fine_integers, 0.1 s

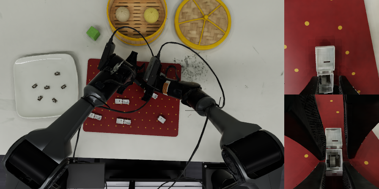R 365 27 15, 28 81 -52, 94 -33 -1, 15. L 373 50 35, 11 -7 -99, 94 -33 13, 18. Camera 267 6 696, 5 0 -100, 3 -100 1
36463,2733,1500,-18964,-13445,-10670,1483,37318,5020,3492,24682,17439,793,1754

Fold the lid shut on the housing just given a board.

36444,2733,1491,-18941,-13458,-10684,600,37782,5925,4524,24238,17043,-199,0
